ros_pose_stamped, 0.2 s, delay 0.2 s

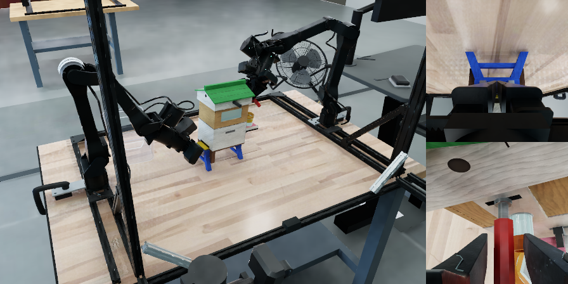R 35 -97 204, -43 67 -60, 87 12 -48, 22. L 12 116 64, 8 -77 -64, 99 10 0, 0. Camera -937 524 731, 76 -38 -52, -44 -90 0
right_pose: {position: {x: 0.0350, y: -0.0969, z: 0.2044}, orientation: {x: -0.659, y: -0.607, z: -0.080, w: 0.438}}
right_gripper: {position: 0.0221}
left_pose: {position: {x: 0.0118, y: 0.1162, z: 0.0638}, orientation: {x: 0.606, y: 0.672, z: -0.284, w: 0.317}}
left_gripper: {position: 0.0000}

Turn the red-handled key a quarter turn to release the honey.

right_pose: {position: {x: 0.0349, y: -0.0968, z: 0.2043}, orientation: {x: -0.658, y: -0.607, z: -0.080, w: 0.438}}
right_gripper: {position: 0.0111}
left_pose: {position: {x: 0.0118, y: 0.1162, z: 0.0638}, orientation: {x: 0.606, y: 0.672, z: -0.283, w: 0.318}}
left_gripper: {position: 0.0004}
